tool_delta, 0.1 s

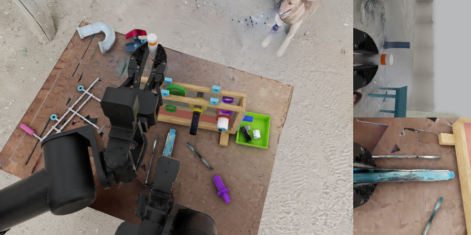R -52 823 137, -2 90 43, 96 14 -24, 25. L -49 505 364, 20 2 98, 98 -1 -20, 18. Camera 845, 0 92 39, 100 0 0

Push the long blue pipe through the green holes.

R500500500500500500475 L481489501500500500482
